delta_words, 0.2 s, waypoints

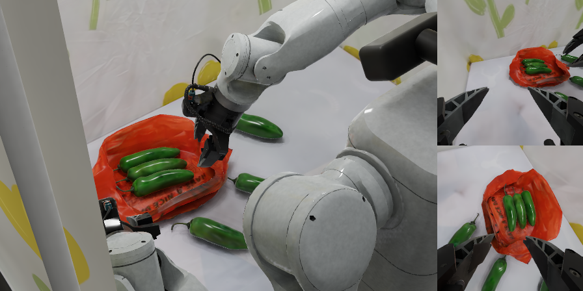R -33 920 888, -40 92 5, -13 -11 98, 61. L -193 894 677, -30 58 76, 93 2 36, 79. Camera 1035, 0 71 70, 100 0 0

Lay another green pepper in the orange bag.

R right 70 up 5 near 7 tipnear 6 cw 12 open 1
